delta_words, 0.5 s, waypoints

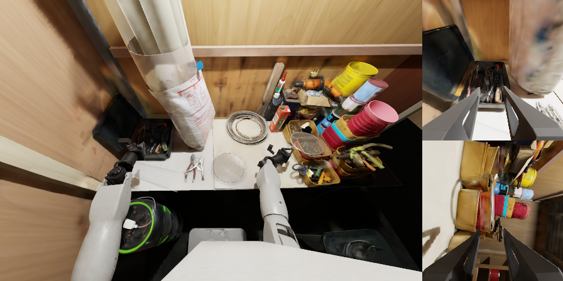R 512 753 424, 89 2 47, -5 -99 12, 44. L -384 604 386, -3 31 95, 100 0 3, 44. Base. Head 0 56. Camera 872, 0 83 56, 100 0 0

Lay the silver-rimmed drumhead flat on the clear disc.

R right 20 up 1 away 21 ccw 1 close 1 L open 1 B500500500 E500500
